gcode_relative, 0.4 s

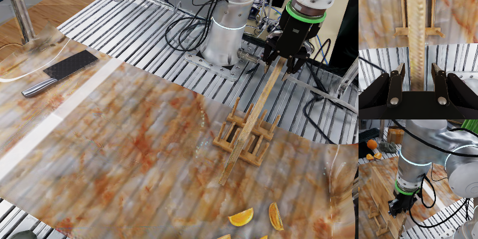R 243 228 220, 0 0 -100, -1 -100 0, 45. Camera 941 235 771, -58 -22 -79, -47 88 10

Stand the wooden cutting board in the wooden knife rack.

G91 G1 X0.2 Y-0.3 Z16.4 A0.0 B0.0 C0.0 S45.2
